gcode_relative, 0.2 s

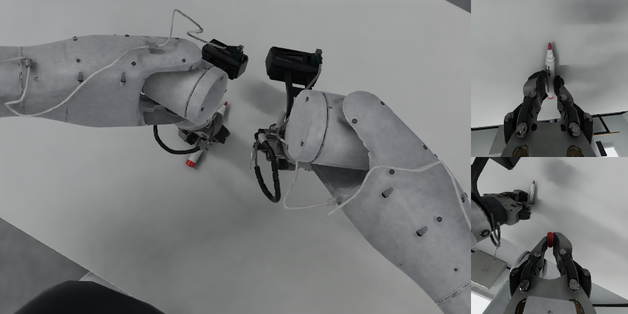R 399 25 142, -1 26 -96, 42 -88 -24, 10. L 388 140 14, 0 -10 -99, 1 -99 10, 13. Camera 218 -14 1045, 15 9 -98, 50 -87 0

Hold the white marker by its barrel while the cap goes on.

T1 G91 G1 X0.0 Y0.0 Z0.0 A0.0 B0.0 C0.0 S0.0
T2 G91 G1 X0.0 Y0.4 Z0.3 A0.0 B0.0 C0.0 S30.3
